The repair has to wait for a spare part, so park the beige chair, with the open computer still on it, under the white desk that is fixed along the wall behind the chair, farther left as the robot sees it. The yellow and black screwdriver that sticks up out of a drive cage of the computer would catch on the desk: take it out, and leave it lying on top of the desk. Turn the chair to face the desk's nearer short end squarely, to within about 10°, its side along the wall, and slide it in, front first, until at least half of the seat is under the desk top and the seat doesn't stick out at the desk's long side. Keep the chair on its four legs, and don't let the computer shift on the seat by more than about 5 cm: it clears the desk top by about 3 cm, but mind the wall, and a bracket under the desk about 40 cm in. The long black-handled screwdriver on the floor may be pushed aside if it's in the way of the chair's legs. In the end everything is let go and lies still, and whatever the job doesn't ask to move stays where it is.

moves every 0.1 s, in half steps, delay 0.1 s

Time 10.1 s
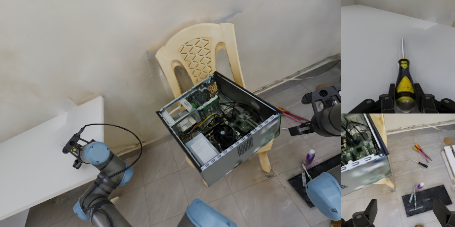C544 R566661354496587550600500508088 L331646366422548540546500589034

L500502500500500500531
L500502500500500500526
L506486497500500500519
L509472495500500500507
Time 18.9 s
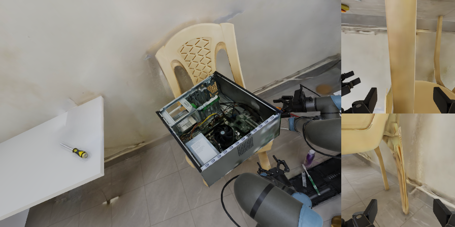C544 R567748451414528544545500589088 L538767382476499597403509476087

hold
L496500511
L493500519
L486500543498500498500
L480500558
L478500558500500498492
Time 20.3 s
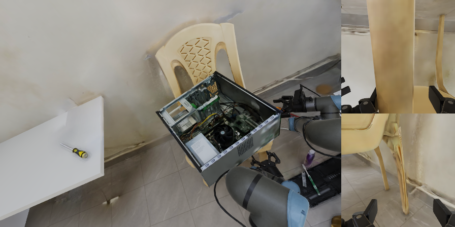C544 R567748451414528544545500589088 L532769394476501597403509476076

L495494497
L493496495
L493496495
L491496493
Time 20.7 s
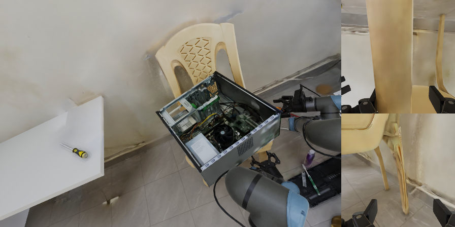C544 R567748451414528544545500589088 L531768394476501597403509476077

L489498494
L489498494
L487498492500500498500
L487496492
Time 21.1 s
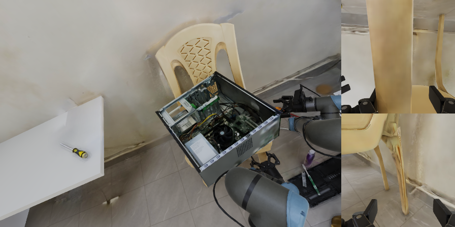C544 R567748451414528544545500589088 L531768393477501597403509477077

L484496490500502500500
L484496490
L482496491
L480498491500500500500
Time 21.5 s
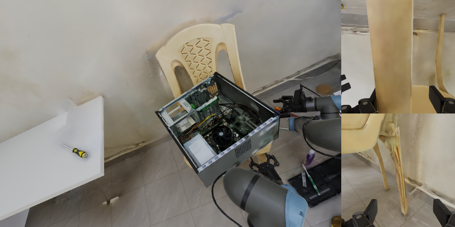C544 R567748451414528544545500589088 L529768391479501598403509479077

L480496491
L478496489500502500500
L476496487
L476496487500504500500
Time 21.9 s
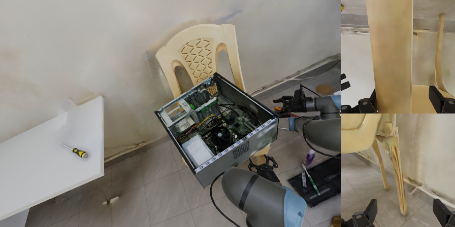C544 R567748451414528544545500589088 L528768390480501598402509480077

L474496486
L500500500
L500500500
L503496504
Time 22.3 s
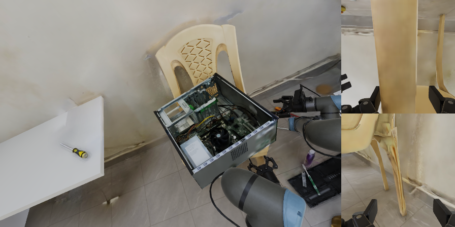C544 R567748451414528544545500589088 L527768389482501598402508482076

L509496507
hold
hold
L491496495502498500500
L482494491502496498500
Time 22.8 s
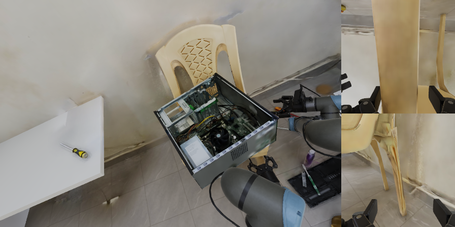C544 R567748451414528544545500589088 L528768390482501598402509482076

L482494489
L489494494
L491496495500500500500
L489498496
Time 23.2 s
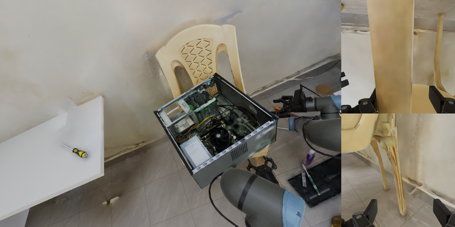C544 R567748451414528544545500589088 L526767388481500598402510481077

L489498496500502500500
L487498496
L485498496
L485498496
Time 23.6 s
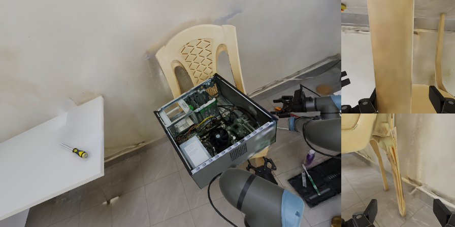C544 R567748451414528544545500589088 L525767387483500598402510483077

L485498494500500500500
L485498494
L483498494
L483498494500500500500
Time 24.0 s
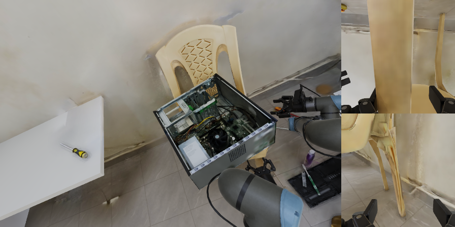C544 R567748451414528544545500589088 L524767386484500599402510484077

L481496493500502500500
L479496493
L478496491498502500500
L478496491
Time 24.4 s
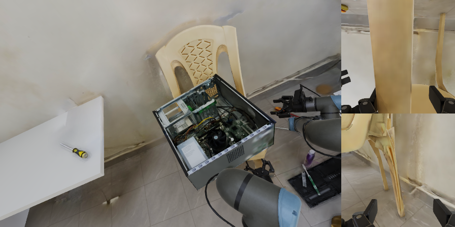C544 R567748451414528544545500589088 L523767385486500599401510486077

L476496491500502500500
L476498491500502500500
L474498490500504500500
L474498488498504500500
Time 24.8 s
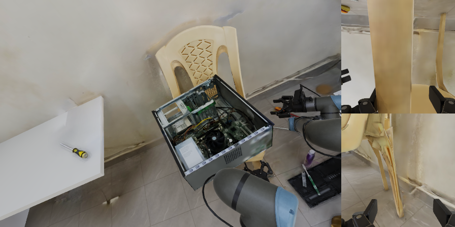C544 R567748451414528544545500589088 L520766383489500599401510489077

L500500500500500500500
L500500500
L525500518
L514498512
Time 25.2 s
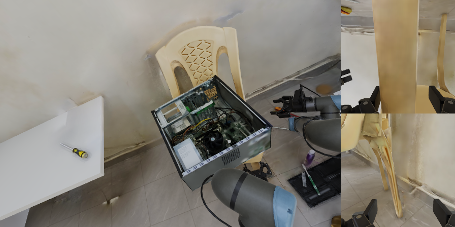C544 R567748451414528544545500589088 L521766383490501600401510490076

L507500503
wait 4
L498492500
L496486501
L492472501500498500500
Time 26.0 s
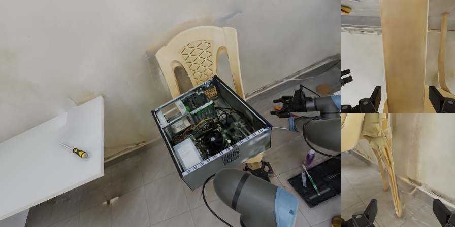C544 R567748451414528544545500589088 L522766384489500599401510489076

L488462502500496500500
L490464501
L492474501
L494488499
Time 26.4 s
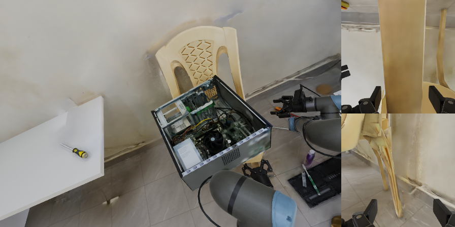C544 R567748451414528544545500589088 L521761384488501599401510488076

L491492497
L493498497
L493496497500502500500
L493498497
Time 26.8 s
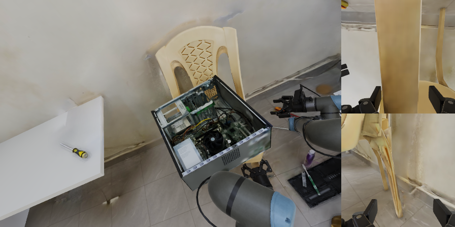C544 R567748451414528544545500589088 L520760383488501599401510488076

L491496497
L494498499
L494496499500502500500
L493498497
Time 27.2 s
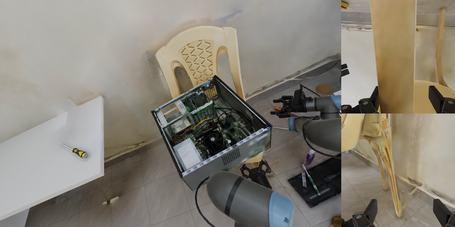C544 R567748451414528544545500589088 L519759383489501599401509489076

L493496497
L493498497500502500500
L491496497
L489498496500504500500
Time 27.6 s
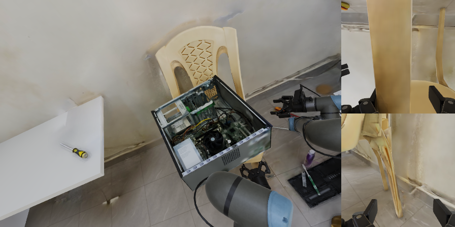C544 R567748451414528544545500589088 L518759382490501599401509490076

L487498494500504500500
L483498493
L481500493498502500500
L479500493498502500500
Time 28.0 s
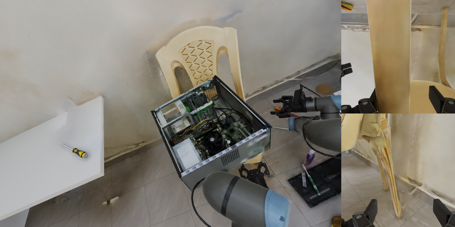C544 R567748451414528544545500589088 L517759381494501600401509494077

L479500493498504498500
L476498491498504498500
L500500500500500500500
L500500500
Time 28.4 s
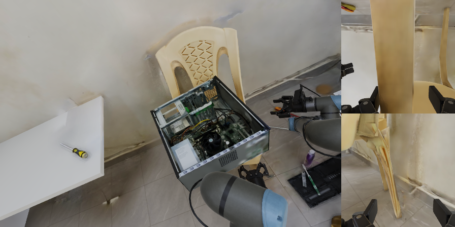C544 R567748451414528544545500589088 L516759380497502600400509497077

L516500510
L507500505
hold
hold
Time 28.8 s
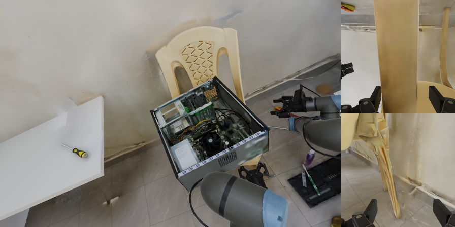C544 R567748451414528544545500589088 L517759381496502600400509496076

hold
L487502496
L474502490
L472502492
L485498494
L500500500500500500500
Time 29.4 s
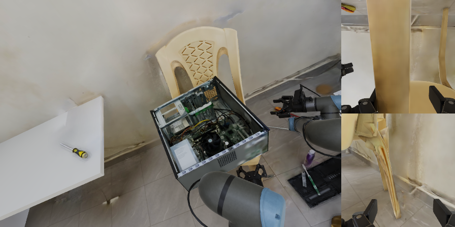C544 R567748451414528544545500589088 L515759379497502600400509497076

L500500500
L516500510
L513502508
L507500505
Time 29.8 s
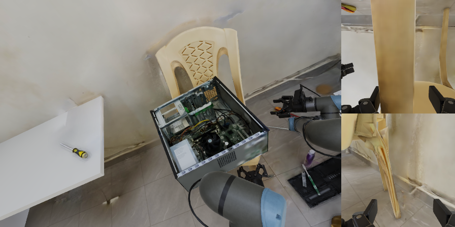C544 R567748451414528544545500589088 L515759380497502600400509497076

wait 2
L492498501500498500500
L486496502500494500500
L484496500
L490496500500498498500
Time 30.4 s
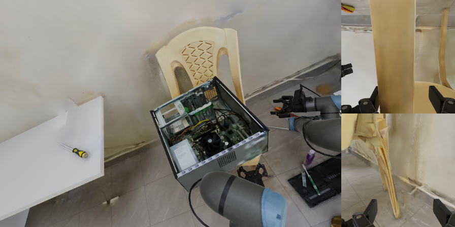C544 R567748451414528544545500589088 L515759380496502600400509495076

L495496497500504498500
L494496499
L493498497
L490498498500500500500
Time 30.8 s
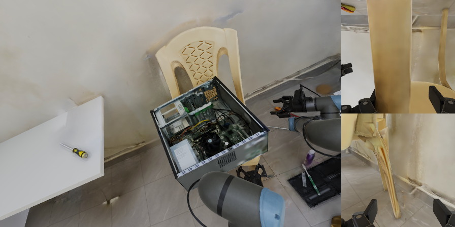C544 R567748451414528544545500589088 L514759380497502600400509497076

L487498496
L485498496498502500500
L483500496
L483500496498502500500
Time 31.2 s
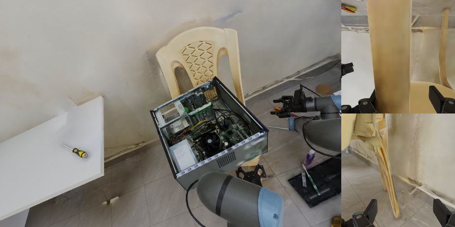C544 R567748451414528544545500589088 L514759379499502600400509499077

L481498495
L479498493498502500500
L477498493498502500500
L477498495498504500500
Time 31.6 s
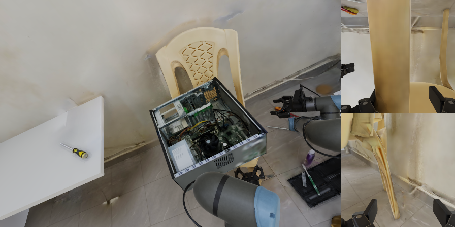C544 R567748451414528544545500589088 L512759378502503600400509501077

L477498493498504498500
L474498492
L474498492498502498500
L472498492498504500500
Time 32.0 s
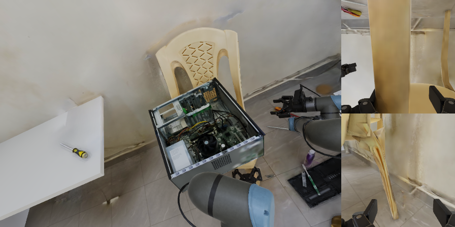C544 R567748451414528544545500589088 L509759376505505600401510505077

L471498492496506501500
L470498490496504501500
L468498491496504501500
L500500500500500500500
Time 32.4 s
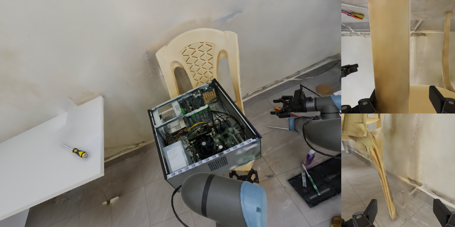C544 R567748451414528544545500589088 L507759375510507599401509509077

L500500500
L522502509
L518498511
L507502503
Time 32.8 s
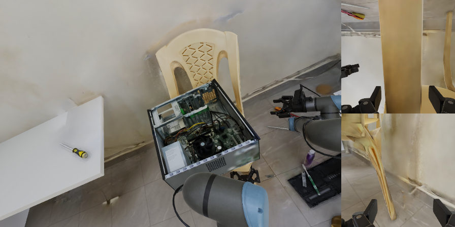C544 R567748451414528544545500589088 L508759375510506599401509509076

hold
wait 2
L483498494
L466496487
L468496487
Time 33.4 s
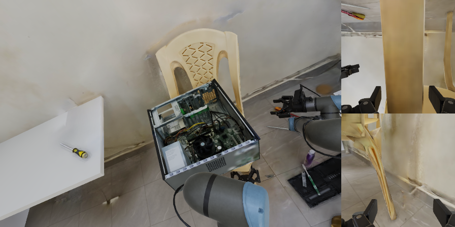C544 R567748451414528544545500589088 L507759375510507599401509509076

L483496494
L491496497500502500500
L490496498
L488496498
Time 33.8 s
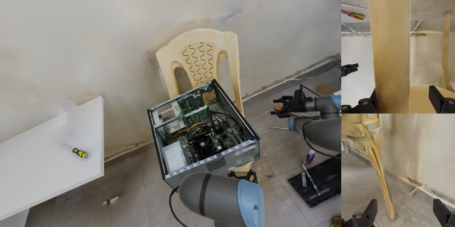C544 R567748451414528544545500589088 L505759373511507599401509510077

L488496498498500500500
L488496498
L486496498
L486496500500500500500
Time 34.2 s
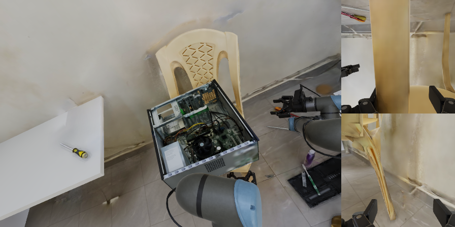C544 R567748451414528544545500589088 L504758372513508599401509512077

L484494498
L484494498500502500500
L484494498
L482494499500502500500
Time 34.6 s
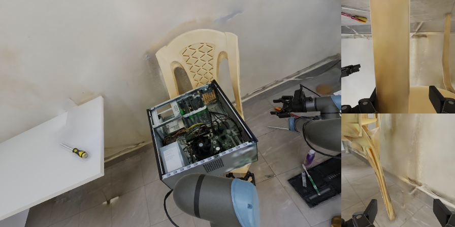C544 R567748451414528544545500589088 L502758372514509599401509514077

L481496497498500500500
L479496497498502500500
L479496497
L477496495498502500500
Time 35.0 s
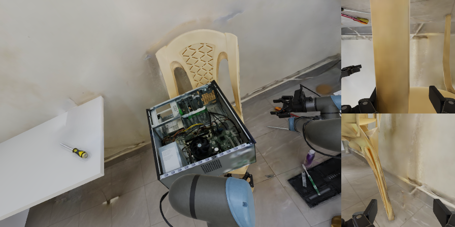C544 R567748451414528544545500589088 L500758371517510598402509516077

L475494496
L475494496498502500500
L477496497500502500500
L475496498500502500500
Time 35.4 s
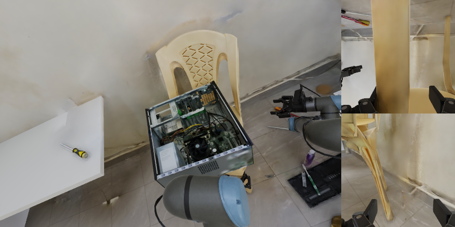C544 R567748451414528544545500589088 L497758369519512597402510518077

L475496498498502500500
L475496496
L475496496498502500500
L475494498
